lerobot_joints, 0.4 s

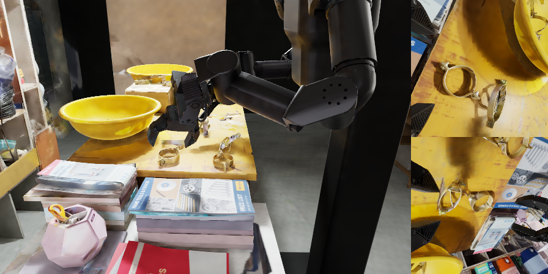R joints 23 -26 4 -122 41 -10 45, 364 -102 111, 55 61 -57, 74 -2 68, 44. L joints -6 37 -23 -121 -18 48 -57, 429 147 82, 34 -46 -82, -92 -36 -18, 99. Camera 291 1002 459, 3 -93 -37, -100 -3 1
{"right_j1.pos": 22.7, "right_j2.pos": -26.0, "right_j3.pos": 4.0, "right_j4.pos": -122.0, "right_j5.pos": 41.3, "right_j6.pos": -10.1, "right_j7.pos": 45.4, "right_grip.pos": 43, "left_j1.pos": -6.4, "left_j2.pos": 37.3, "left_j3.pos": -23.0, "left_j4.pos": -120.7, "left_j5.pos": -18.0, "left_j6.pos": 48.1, "left_j7.pos": -56.8, "left_grip.pos": 96}

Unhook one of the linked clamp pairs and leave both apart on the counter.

{"right_j1.pos": 19.2, "right_j2.pos": -26.1, "right_j3.pos": 11.1, "right_j4.pos": -120.0, "right_j5.pos": 48.6, "right_j6.pos": -13.4, "right_j7.pos": 43.1, "right_grip.pos": 42, "left_j1.pos": -12.0, "left_j2.pos": 37.7, "left_j3.pos": -29.5, "left_j4.pos": -119.3, "left_j5.pos": -20.0, "left_j6.pos": 47.5, "left_j7.pos": -60.5, "left_grip.pos": 96}
